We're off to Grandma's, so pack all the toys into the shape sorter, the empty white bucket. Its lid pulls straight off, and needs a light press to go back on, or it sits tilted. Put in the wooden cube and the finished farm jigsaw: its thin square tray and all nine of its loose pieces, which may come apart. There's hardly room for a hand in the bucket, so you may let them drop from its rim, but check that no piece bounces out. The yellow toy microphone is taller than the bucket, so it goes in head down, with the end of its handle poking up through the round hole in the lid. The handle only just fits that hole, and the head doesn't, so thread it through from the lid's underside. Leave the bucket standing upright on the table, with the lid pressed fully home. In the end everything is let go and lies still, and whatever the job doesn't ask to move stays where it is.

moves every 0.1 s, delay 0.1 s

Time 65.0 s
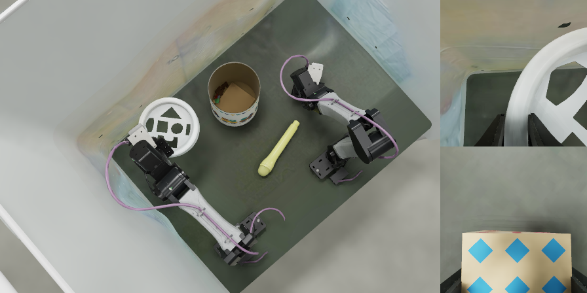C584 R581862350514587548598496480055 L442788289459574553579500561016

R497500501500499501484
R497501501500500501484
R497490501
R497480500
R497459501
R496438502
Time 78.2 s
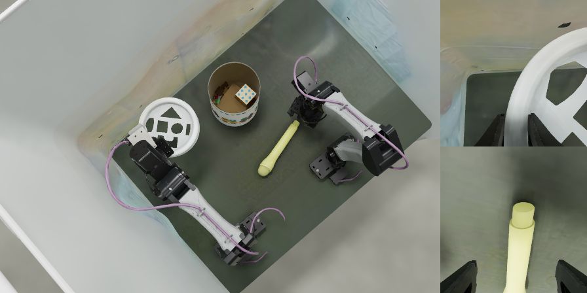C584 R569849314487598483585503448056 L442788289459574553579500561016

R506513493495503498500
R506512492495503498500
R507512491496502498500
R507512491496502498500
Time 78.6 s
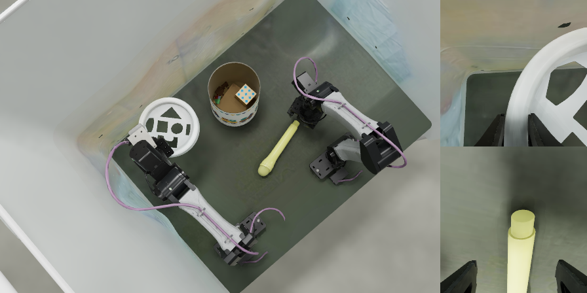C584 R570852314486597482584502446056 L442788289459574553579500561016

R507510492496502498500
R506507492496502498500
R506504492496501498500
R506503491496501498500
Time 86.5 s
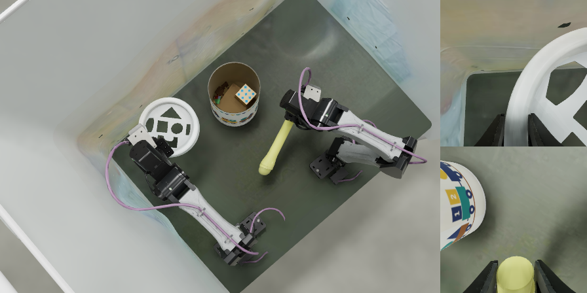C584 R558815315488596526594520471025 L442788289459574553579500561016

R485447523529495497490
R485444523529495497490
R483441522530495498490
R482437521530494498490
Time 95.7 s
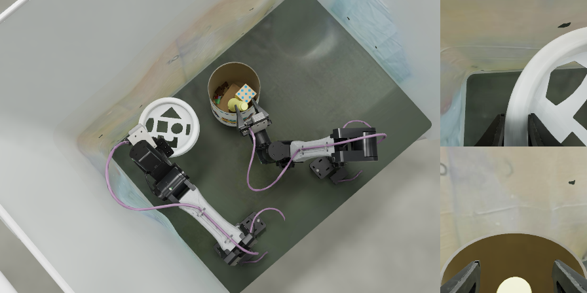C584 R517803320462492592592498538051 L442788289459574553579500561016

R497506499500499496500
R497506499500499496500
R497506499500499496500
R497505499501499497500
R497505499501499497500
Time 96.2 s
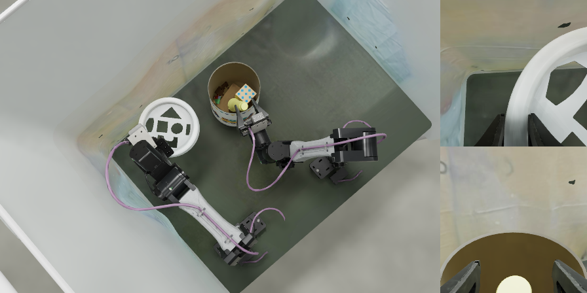C584 R517803320462492592592497538051 L442788289459574553579500561016

R498504499
R497504499
R497504499
R497504499
R497504499
R498504499
R498504499
R498502499
R498502499
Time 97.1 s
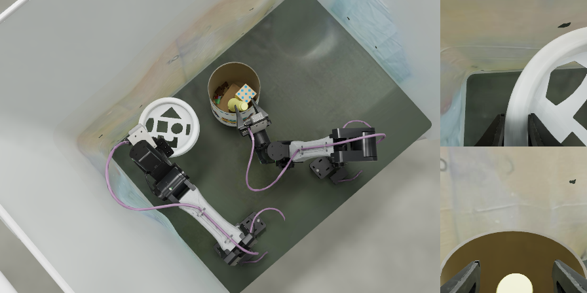C584 R517804320462493592592495538051 L442788289459574553579500561016

R498502499
R498502499
R498502499
R498501499
R499501499
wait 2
R503494491
R506487482
R514476472498498499500
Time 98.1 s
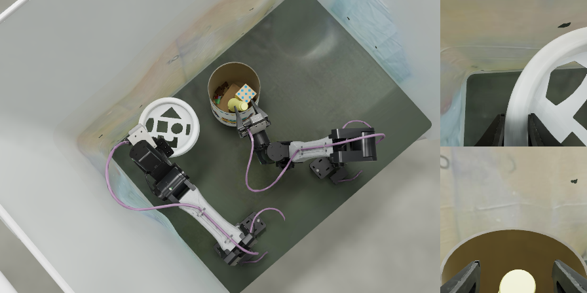C584 R516804318460493591592494540051 L442788289459574553579500561016

R523465468496499498500
R528466479491496494500
R526474491487494489500
R523484499484491484500
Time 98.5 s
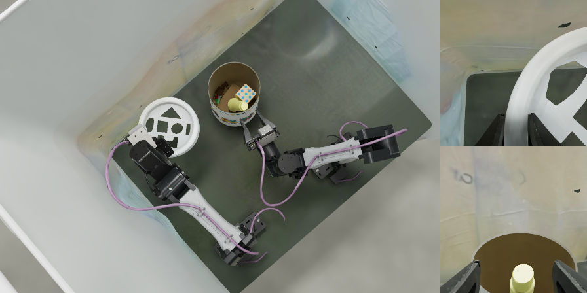C584 R521793308453496588588497547051 L442788289459574553579500561016

R521494499483488479500
R523497498481484477500
R529493498479483477500
R533491498477483478500
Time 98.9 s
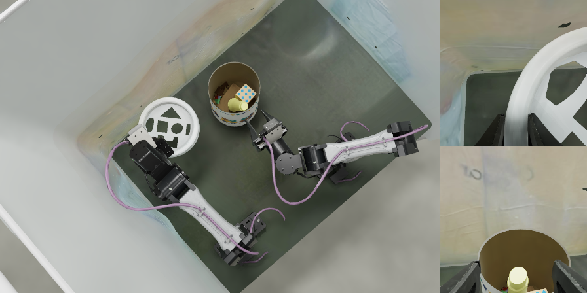C584 R524786307444512582582495557051 L442788289459574553579500561016

R534493497478483478500
R532500494479484478500
R530504493480484478500
R523506493485488483500
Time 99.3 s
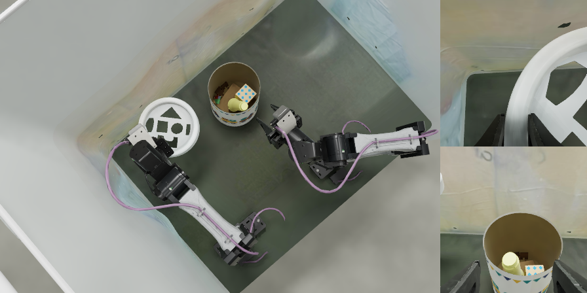C584 R531778307435536567571496570051 L442788289459574553579500561016

R516507494490493489500
R510510494494496492500
R508506498497498496500
R506499500
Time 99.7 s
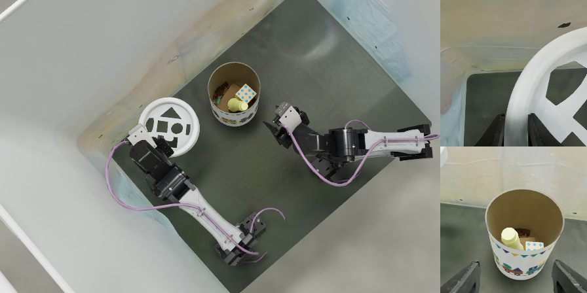C584 R535780305435550558564495576051 L442788289459574553579500561016

R506496502
R506495502
R506495503
R506495503
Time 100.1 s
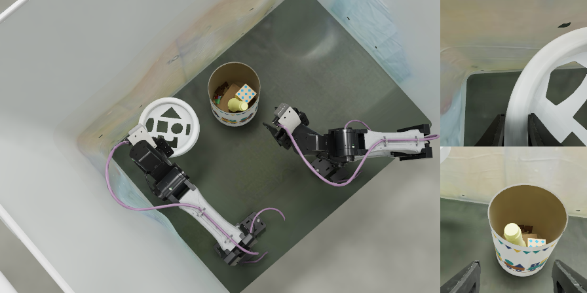C584 R535781305435551556563495577051 L442788289459574553579500561016

R506494503
R506495503
R506494503
R506494504
R506494504
R506494503
R506494503
R506494503
R506494504500503501500
R506494503
R506494504
R506494505500503502500
R506493505500503502500
R506493504500503502500
R505493503500503502500
R505493504500503502500
R506493505500503502500 L512500510501506501490
R506493505500503502500 L524501519501512501490
R505493504500503502500 L529501524502515501490
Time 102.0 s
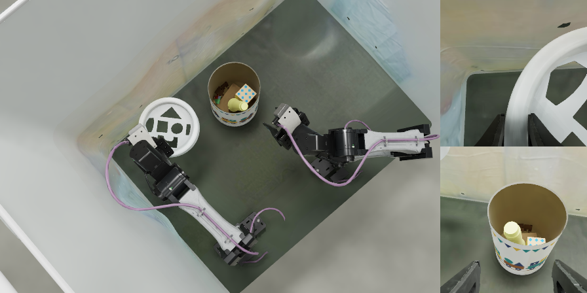C584 R535781305435552556563495577051 L443788289459574553580500560016

R505493504500503502500 L536500529503518501490
R505493504500503502500 L537499530504519502490
R506493504500503502500 L534498528504518502490
R506493504500503502500 L535498529504519502490
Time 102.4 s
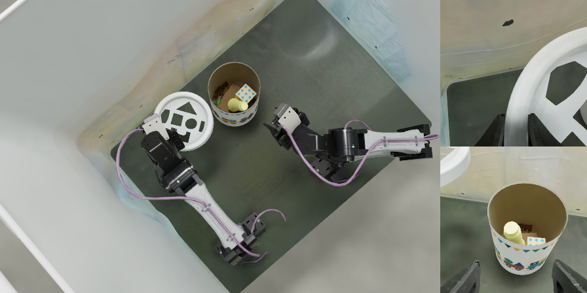C584 R535781305435552556563495577051 L453790297468573560589500547016

R506493505500503502500 L536497529504519502490
R506493505500503502500 L535499528503518502490
R506493504500503502500 L536501529503519501490
R505493504500503502500 L536502530503519501490
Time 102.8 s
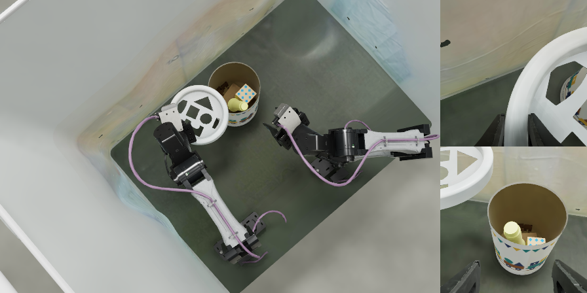C584 R535781305435552556563495577051 L464789305478571567595501530016

R505493504500503502500 L534504529502518501490
R506493505500503502500 L535506532502519500490
R505493504500503502500 L535508534502520500490
R505493504500503502500 L532507533502519500490
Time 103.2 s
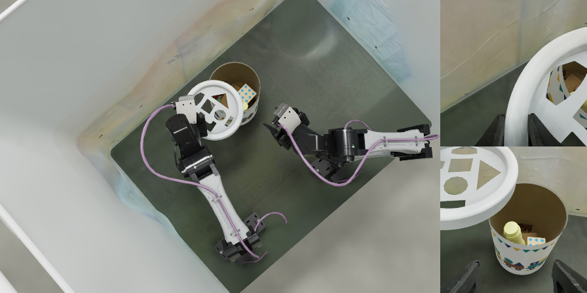C584 R535781305435552556563495577051 L475789313489570571599502513016

R505493504500503502500 L534502534503519501490
R506493505500503502500 L536499534504520501490
R506493504500503502500 L535498533504519501490
R505493504500503502500 L532501529504517501490
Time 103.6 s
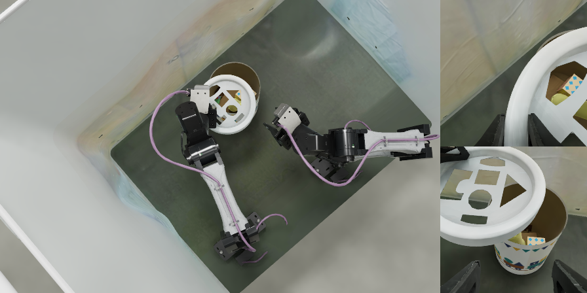C584 R535781305436552556563495577051 L485790321501569573600503495016

R505492503500502502500 L527504525503515501490
R505492504500503502500 L523504521503513500490
R504492504500502503500 L519503520503511500490
R504492503500502503500 L516502518503510500490
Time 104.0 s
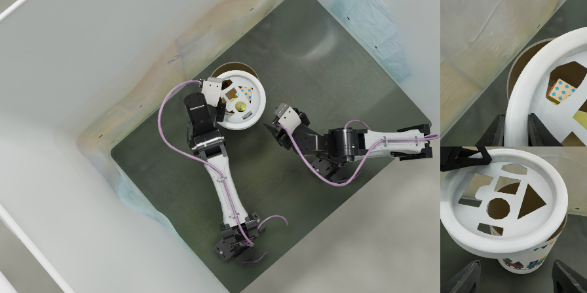C584 R535782305436552556563495577051 L493791327510568573598505482016

R504492503500502503500 L515502516503509500490
R504492503500502503500 L511504512503507500490
R504492503500502503500 L509507509503505500490
R504492503500502503500 L507510507503504500490
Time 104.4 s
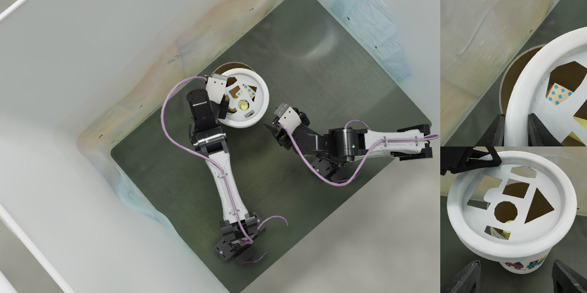C584 R535781305436552556563495577051 L495791329513566574597506477016

R504492503500502503500 L507514505502503500490
R504492503500502503500 L507508504502503500490
R504492503500502503500 L507500504503503500490
R504492503500502503500 L506494503504503500490
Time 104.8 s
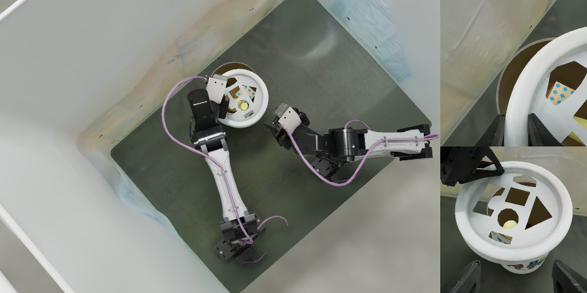C584 R535781305436552556563495577051 L496797330514567573597506476016

R503493503 L506495502503502500490
R502495502 L506496501502502500490
R501499502 L507497500502502499490
L507497500
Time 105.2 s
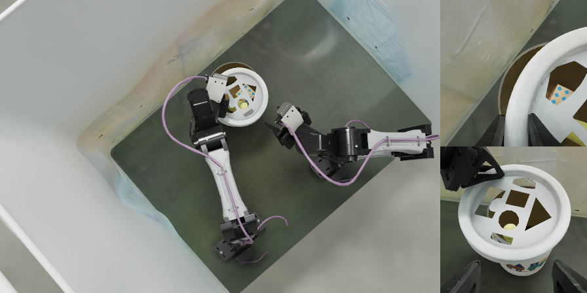C584 R536779305435551556564497577051 L496796331513565574597507476016

L507497500
L507496499502503499490
L507496499
L507496499
L507496499
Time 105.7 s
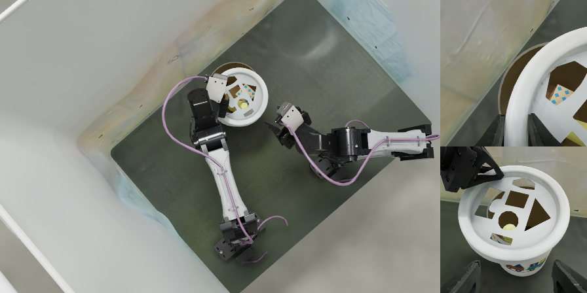C584 R536779305435551557564497577051 L496796331513565574597507476016

L506496499
L506496499
L504497500
L503498500
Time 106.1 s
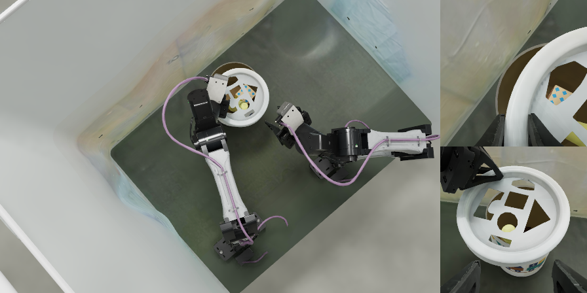C584 R536779305435550557565497576051 L496796331515565575597507475016

L503499500
L503499500
L503499500
L503499500
L503499500
L502499500
hold
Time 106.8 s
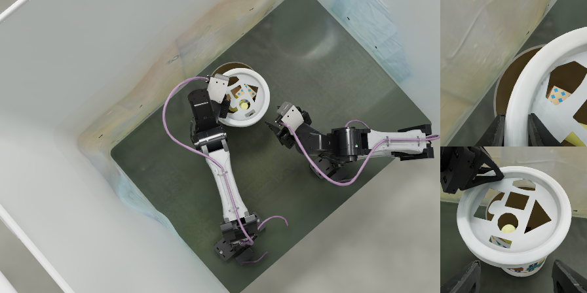C584 R536779305435550557565497576051 L497795331516564575596507474016

hold
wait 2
L499502498
L499505496
L499505495
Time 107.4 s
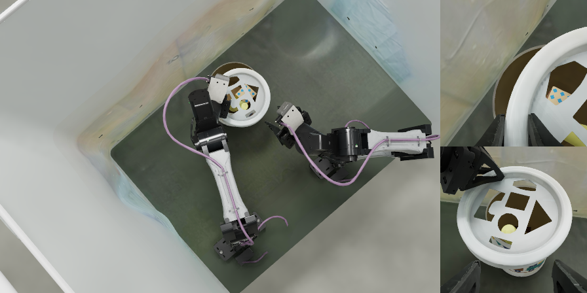C584 R536779305435550557565497576051 L497796331516564575596507474016

L498505498
L498505501
L497505502
L497503502
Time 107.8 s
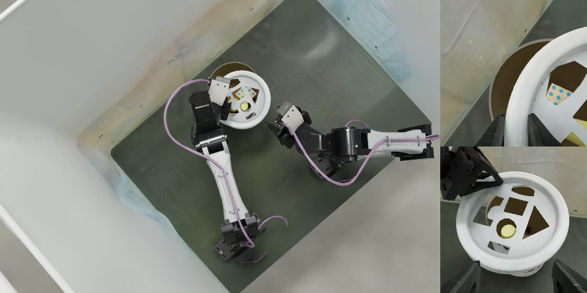C584 R536779305435550557565497576051 L498798330516564575596506473016

L497500501
L497499501
L498500501
L498500500
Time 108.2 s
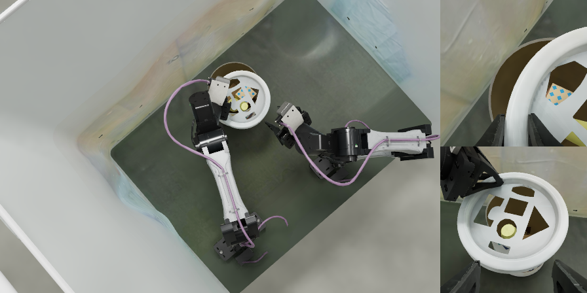C584 R536779305435551557565496576051 L498798330516564575596507473016

L498500500
L498500500
L498500500
L498500500
L498500500
L498500500
L498500500
L498500500
L498500500
hold
L497501502
L497501504
L498501503
L499501502
L499501502
L499501502
L499501502
L499501502
L499502502
L499501502
L499501502
L499501502
L499501502
L499501502
L499501502
L500501502
L500501502
L499501502
L499501502
L499501502
L500501502
L500501502
L499501502
L500501502
L499501502
L499501502
L500501502
L500501502
L499501502
L498502504
L497503505
L498504504
L498506502
L499506501
L499506501
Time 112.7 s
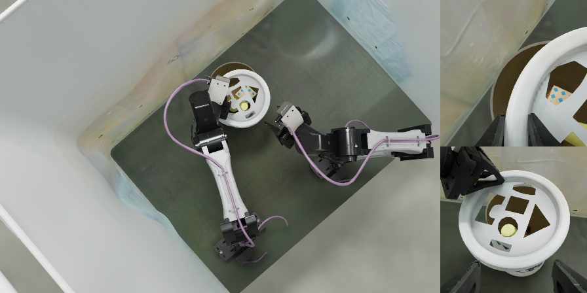C584 R536780305435551557565496576051 L498798331516563576596507473016

L499507501
L499507500
L499507500
L499508500
L499507500
L499507500
L499507500
L499508500
L499508500
L499507500
L499507500
L499508500
L499507500
L499507500
L499507500
L499507500
L499507500
L499507500
L499506500
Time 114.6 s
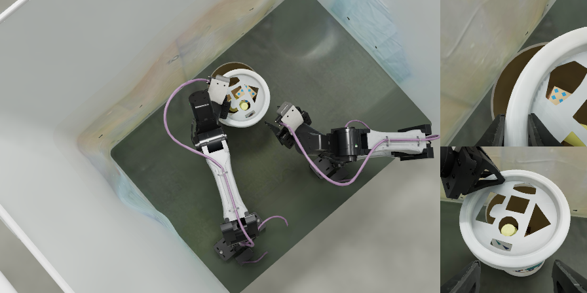C584 R536780305435551557565496576051 L497798331516563576596507473016

L500505499
L500504499
L500502499
hold
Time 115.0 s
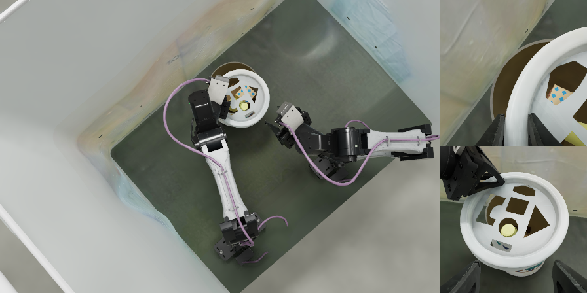C584 R536780305435551557565496576051 L497799331516564575596507473016

hold
L500505499
L500509498
L498512501499500500490
L497511504
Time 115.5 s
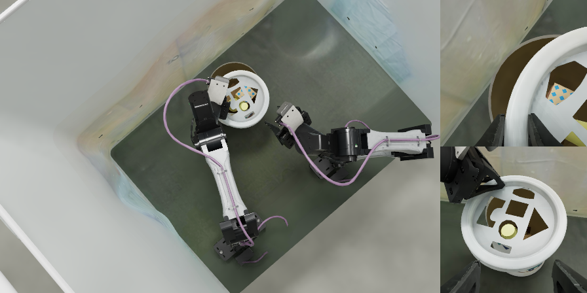C584 R536780305435551557565496576051 L497802331517565574596506473016

L496509507500500500490
L496512507499500500490
L498513502
L499511499499499501490
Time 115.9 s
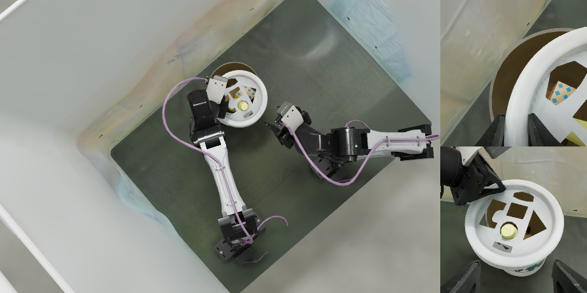C584 R536780305435551557565496576051 L496805332517565574596505473016

L501507495501499502490
L500507491501498504490
L499506490500498505490
L500501491500498505490
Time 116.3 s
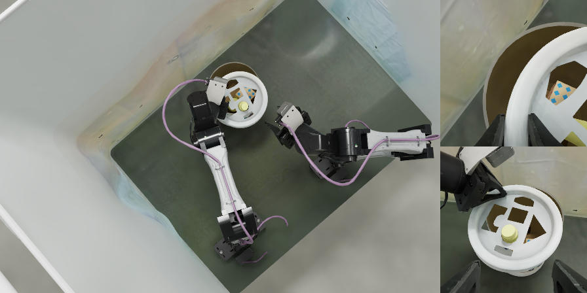C584 R536780305435551557565496576051 L497809332518564574596504473016

L499496494500499504490
L498497497499499503490
L496497505498499501490
L495497512496499500490
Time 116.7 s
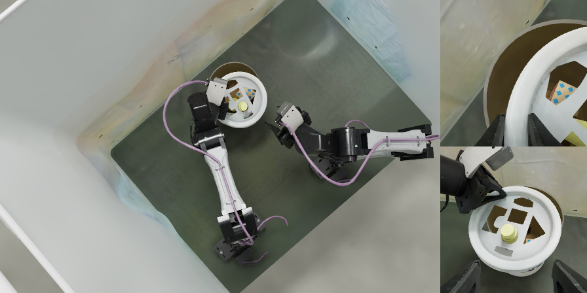C584 R536780305435551557565496576051 L497809332517564575596505473016

L496496512497499500490
L496498512496499500490
L497500508494499499490
L496498511494499499490
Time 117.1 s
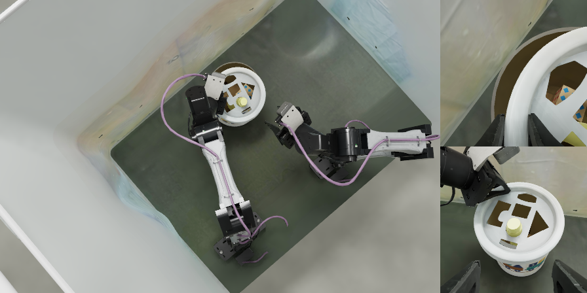C584 R536780305435551557565496576051 L495809337518565573596504473016

L497499508495499499490
L498500504495499499490
L498500503495499499490
L498500505495499499490
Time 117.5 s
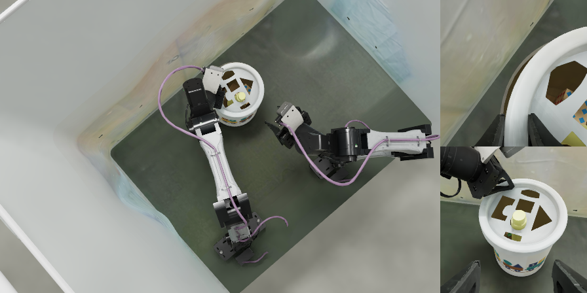C584 R536780305435551557565496576051 L494810340519568571596502473016

L498500506495499499490
L498500504495499499490
L499500501496500499490
L500500498496500500490
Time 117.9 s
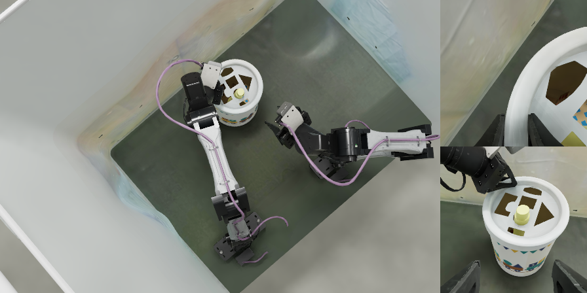C584 R536780305435551557565496576051 L493810343519570569596500473016

L500499497
L500498497
L500498498
L500497498
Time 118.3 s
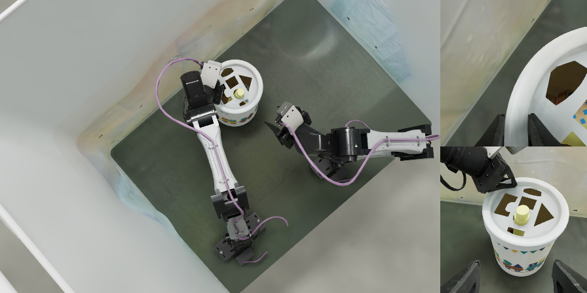C584 R536780305435551557565496576051 L493811343520571567596499473016

L500497498
L500497499
L500497499
L499497499
L500497499
L499497499
L500497499
L500497499
L499497499
L499497499
L500497499
L500497499
L499497499
L500497499
L500497499
L500497499
L499497499
L499497499
L499497499
L499497499
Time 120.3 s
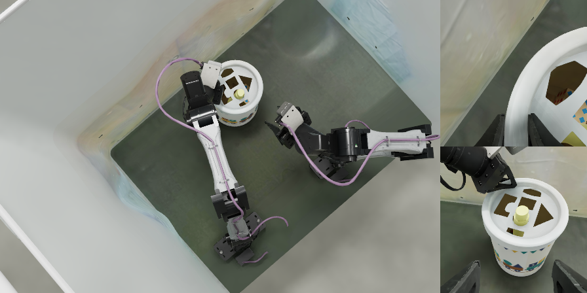C584 R536780305435551557565496576051 L493811343520572567596499472016

L499497499
L499499500
L498502501
L498505501
L498508501
L498512501
L498515501
L497519498497499501490
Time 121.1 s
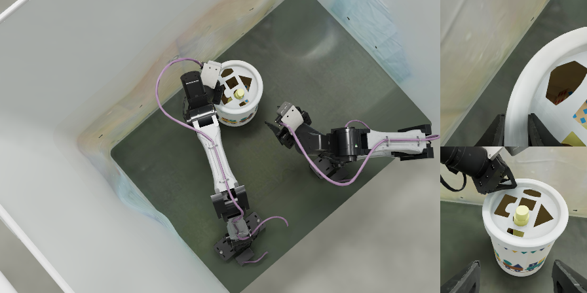C584 R536780305435551557565496576051 L493812343520572567596499472016

L496520496496499502490
L495524494494498502490
L495528492492498502490
L494532489490498503490
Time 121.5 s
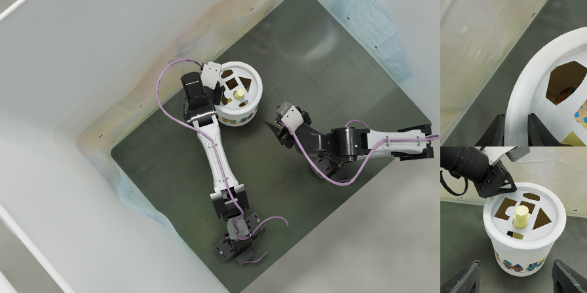C584 R536780305435551557565496576051 L493814343520572567596499472016

L493538486487498503490
L494536486487498503490
L494533486488498503490
L494533486488498503490
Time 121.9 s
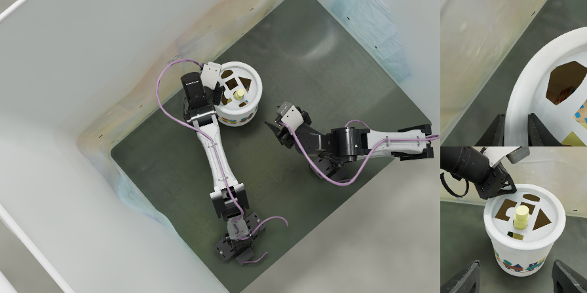C584 R536780305435551557565496576051 L493815343520572566596499472016

L494533486488498503490
L495527489490498503490
L496521491493499502490
L497514493495499501490
L498508495497499501490
L499502498499499500490
L500496500501499500490
L500496500
L499497500
L499497500
L499497500
L499497500
L499497500
L499497500
L499497500
L499497500
L500497500
L500497500
L500497500
L500497500
L500497500
L500498500
L500497500
L500497500
L499497500
L500497500
L500497500
L500497500
L499497500
L500497500
L500498500
L500497500
L499497500501500500522
L500498500501500500522
L500497500501500500519
L501496500
L502497499
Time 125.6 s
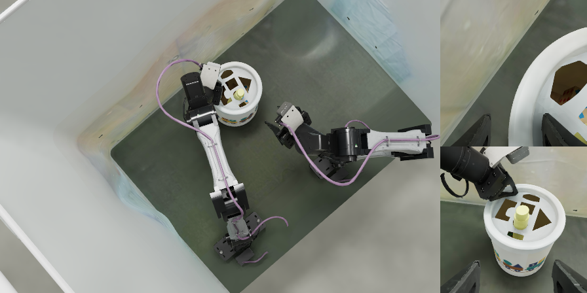C584 R536780305435551557565496576051 L492816343519572567596500474037

L502496499
L502483499504501500500
L502470499508501501500
L502456499513501502500
L502443500519501503500
L502437501517501502500
L501437502514501501500
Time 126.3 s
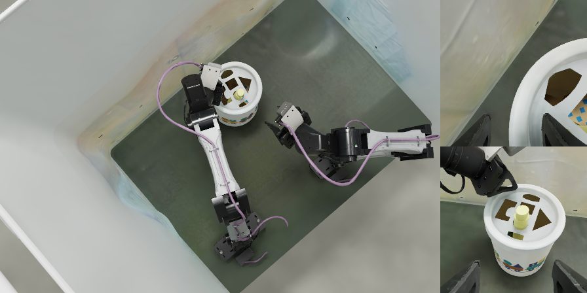C584 R536780305435551557565496576051 L492809343517567572597504474037

L501453503509501500500
L502469501506502499500
L504485498502502498500
L504489497501502498500
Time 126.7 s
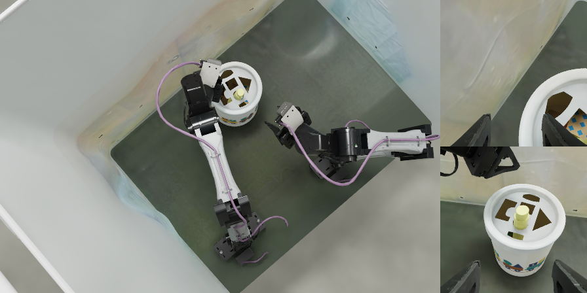C584 R536780305435551557565496576051 L492797344515561578597508475037

L504488498502502498500
L504487499503502499500
L504486500503502499500
L504487500503502499500
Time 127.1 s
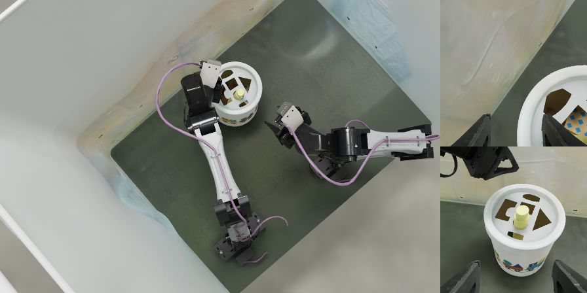C584 R536780305435551557565496576051 L492798343515562577597507476037

L504486500503502499500
L504487500503502499500
L504486500503502499500
L504486500503502499500
L503486500503502499500
L504487500503502499500
L504486500503502499500
L504486500503502499500
L503486500503502499500
L504486500503502499500
L504486500503502499500
L503486500503502499500
L503486500503502499500
L503486500503502499500
L503486501504502499500
L503486501504502499500
L503487501503502499500
L503487501503502499500
L503487501503502499500
L504489500503502499500
L504491500502502499500
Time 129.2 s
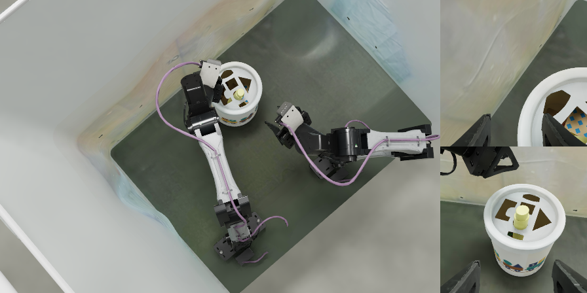C584 R536780305435551557565496576051 L492797344515562577597507476037

L503492500502502499500
L503492500502502499500
L503492500502502499500
L503493500502502499500
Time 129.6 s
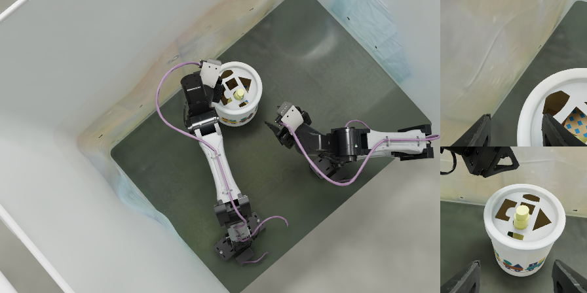C584 R536780305435551557565496576051 L492796344515561577597507475037

L503493500502502499500
L503493500502502499500
L503493500502502499500
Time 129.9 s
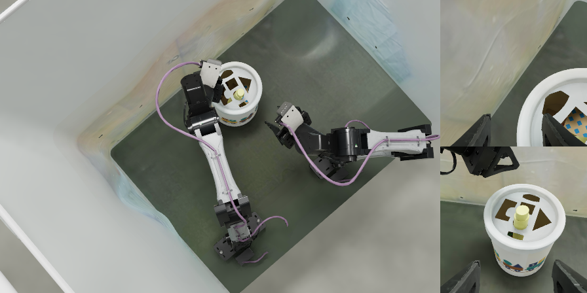C584 R536780305435551557565496576051 L492796344515561577597507475037

done
